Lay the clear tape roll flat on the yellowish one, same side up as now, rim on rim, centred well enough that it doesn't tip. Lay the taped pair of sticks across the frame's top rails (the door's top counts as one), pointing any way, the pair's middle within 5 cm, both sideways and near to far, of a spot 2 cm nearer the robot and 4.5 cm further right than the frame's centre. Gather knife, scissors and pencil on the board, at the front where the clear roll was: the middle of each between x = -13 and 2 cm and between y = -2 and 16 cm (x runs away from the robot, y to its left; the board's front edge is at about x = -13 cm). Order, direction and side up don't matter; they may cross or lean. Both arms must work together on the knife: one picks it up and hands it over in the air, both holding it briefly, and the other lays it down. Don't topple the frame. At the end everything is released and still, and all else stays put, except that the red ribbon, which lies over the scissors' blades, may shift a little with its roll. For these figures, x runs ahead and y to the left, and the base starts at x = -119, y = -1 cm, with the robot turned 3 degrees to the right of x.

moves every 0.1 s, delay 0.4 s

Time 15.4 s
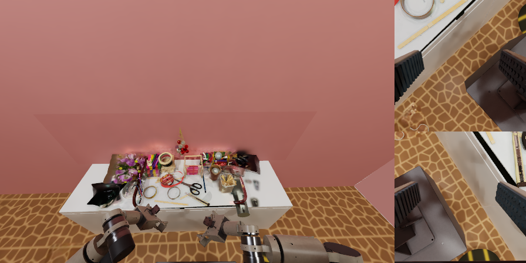C540 R505693301457587525550500587077e602627263 L456690310527591530575500433076e398639238 E500539

B519497501
B519497501
B519496502
B519496502
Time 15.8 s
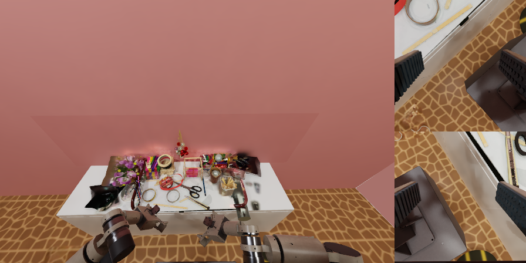C539 R508695305456587524548500588077e605629269 L458691314526591531576500435076e402640240 E500539

B519496502
B520496501
B520496501
B520496501
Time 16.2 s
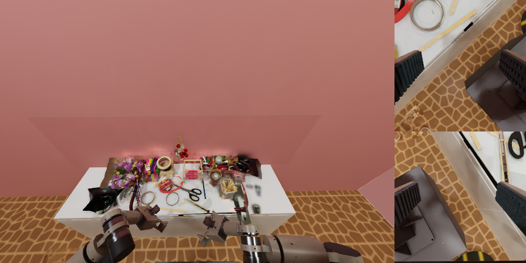C540 R507696301457587525550500587077e603630263 L457693311527591530575500433076e399642238 E500539

B520496501
B519496501
B519496501
B519496501
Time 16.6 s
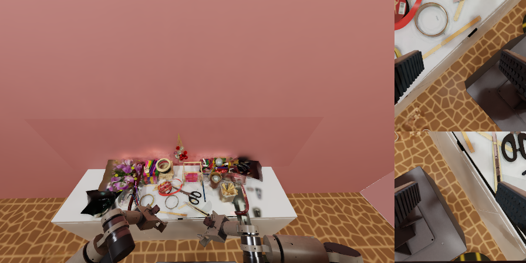C539 R507695305457587525550500586077e603628267 L457691315527591530574500433076e399640242 E500539

B519496502
B519496502
B519496501
B519496501
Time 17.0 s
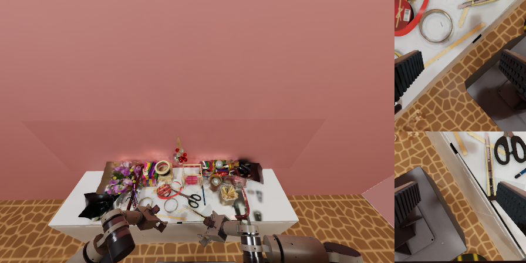C539 R508695308457587525550500587077e605629271 L459692318527591531575500434076e401641245 E500539

B520496501
B520496501
B520496502
B520496502
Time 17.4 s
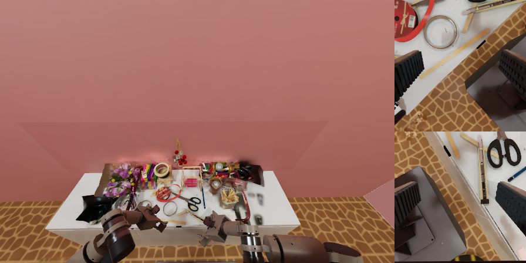C539 R505697299457587525550500587077e602631262 L456693308527591531575500434076e398642235 E500539

B519496501
B519496501
B519496501
B514497501
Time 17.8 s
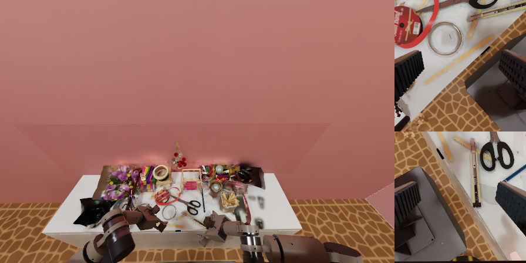C540 R510696305457587525549500587077e607629268 L460692314527591531575500434076e403641241 E500539

B509498501
B505498501
hold
hold
